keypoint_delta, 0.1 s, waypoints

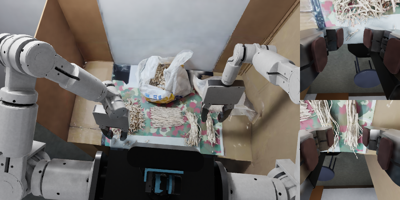R 333 1134 361, 3 97 -23, 100 -4 -6, 70. L -154 1221 287, -2 99 -17, 99 -1 -17, 51. Camera 1266, 2 93 38, 100 -2 0

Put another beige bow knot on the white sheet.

R501500499503499501494501502 L523465522495504519513504548
